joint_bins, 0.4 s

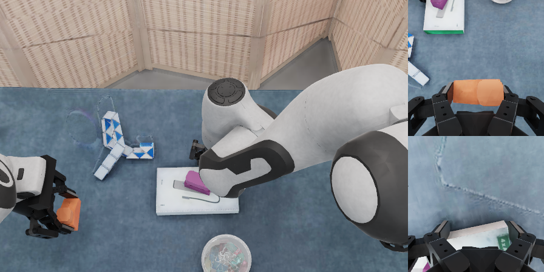R joints 2 32 24 -126 -28 153 11, 481 1 13, 0 0 -100, -16 -99 0, 84. L joints -7 -17 33 -165 -23 139 84, 310 309 134, 3 -43 -90, -100 -7 0, 61. Camera 22 19 1011, 48 2 -88, 5 -100 0

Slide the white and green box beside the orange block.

142 125 131 122 125 130 139 252 129 128 128 128 127 128 129 62
